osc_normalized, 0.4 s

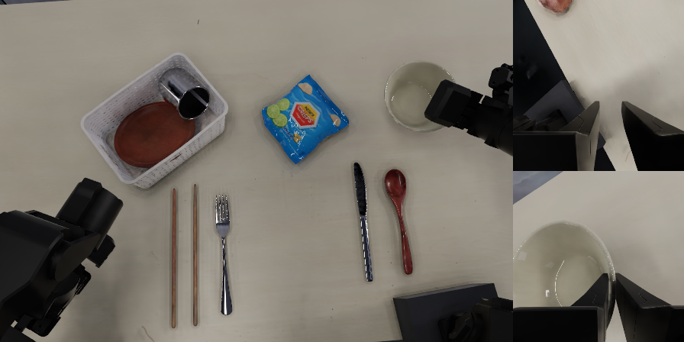R 364 -386 91, 68 8 -73, -30 -88 -38, 3. L 156 276 145, -10 43 -90, 75 -57 -35, 19. Camera 122 -5 769, 26 -4 -96, -17 -99 0

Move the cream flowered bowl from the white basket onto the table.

[0.005, 0.000, -0.099, 0.000, 0.000, 0.000, 1.00, 0.000, 0.000, 0.000, 0.000, 0.000, 0.000, 0.55]
